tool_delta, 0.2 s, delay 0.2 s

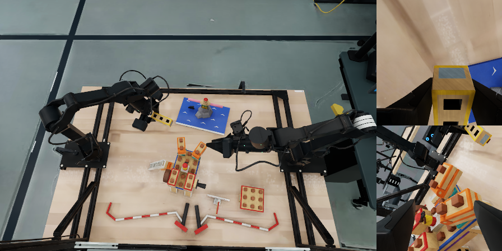R 89 799 298, -92 35 16, 38 77 51, 54. L -153 919 473, 32 95 3, 41 -17 89, 31. Camera 1034, 0 91 42, 100 0 0

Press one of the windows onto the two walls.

R507503504501507508499 L502523491484497511469
